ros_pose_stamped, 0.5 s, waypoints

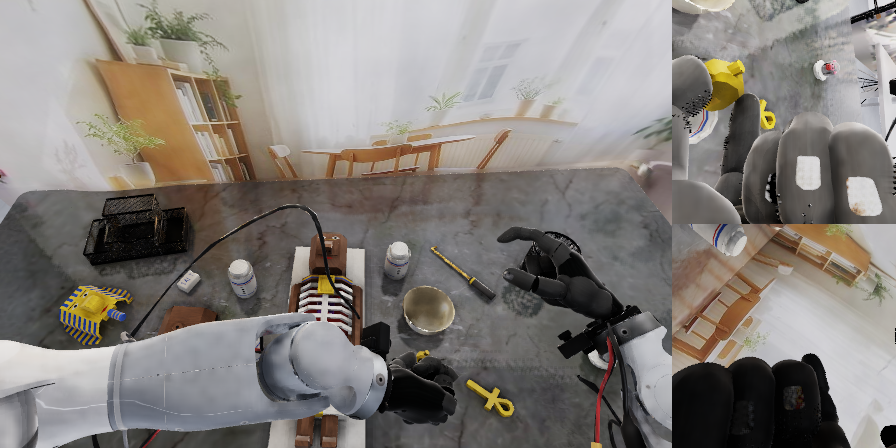R 437 -269 229, 24 97 7, -97 23 13, 59, tips -35 -112 221, -17 -182 209, -6 -114 116, 1 -118 100, 4 -112 83. L 333 -153 108, 72 -21 -67, -40 -91 -14, 25, tips -13 151 194, -5 175 186, -14 134 98, -5 130 90, 3 129 80. Camera 98 -12 714, 66 -1 -75, -1 -100 0
right_pose: {position: {x: 0.4374, y: -0.2693, z: 0.2295}, orientation: {x: -0.386, y: 0.563, z: 0.488, w: 0.543}}
right_gripper: {position: 0.0587}
right_thumb: {thumb_x: -0.0352, thumb_y: -0.1121, thumb_z: 0.2206}
right_index: {index_x: -0.0173, index_y: -0.1824, index_z: 0.2087}
right_middle: {middle_x: -0.0058, middle_y: -0.1142, middle_z: 0.1160}
right_ring: {ring_x: 0.0011, ring_y: -0.1176, ring_z: 0.0997}
right_little: {little_x: 0.0039, little_y: -0.1124, little_z: 0.0828}
left_pose: {position: {x: 0.3326, y: -0.1532, z: 0.1078}, orientation: {x: 0.888, y: -0.215, z: 0.407, w: 0.018}}
left_gripper: {position: 0.0251}
left_thumb: {thumb_x: -0.0132, thumb_y: 0.1510, thumb_z: 0.1943}
left_index: {index_x: -0.0049, index_y: 0.1746, index_z: 0.1862}
left_middle: {middle_x: -0.0135, middle_y: 0.1343, middle_z: 0.0981}
left_ring: {ring_x: -0.0049, ring_y: 0.1299, ring_z: 0.0904}
left_little: {little_x: 0.0031, little_y: 0.1286, little_z: 0.0803}

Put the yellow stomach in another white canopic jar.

right_pose: {position: {x: 0.4376, y: -0.2694, z: 0.2295}, orientation: {x: -0.386, y: 0.563, z: 0.488, w: 0.543}}
right_gripper: {position: 0.0602}
right_thumb: {thumb_x: -0.0351, thumb_y: -0.1121, thumb_z: 0.2206}
right_index: {index_x: -0.0166, index_y: -0.1816, index_z: 0.2085}
right_middle: {middle_x: -0.0058, middle_y: -0.1142, middle_z: 0.1159}
left_pose: {position: {x: 0.3272, y: -0.1519, z: 0.0889}, orientation: {x: 0.890, y: -0.212, z: 0.402, w: 0.018}}
left_gripper: {position: 0.0044}
left_thumb: {thumb_x: -0.0138, thumb_y: 0.1506, thumb_z: 0.1946}
left_index: {index_x: -0.0051, index_y: 0.1749, index_z: 0.1864}
left_middle: {middle_x: -0.0135, middle_y: 0.1343, middle_z: 0.0982}
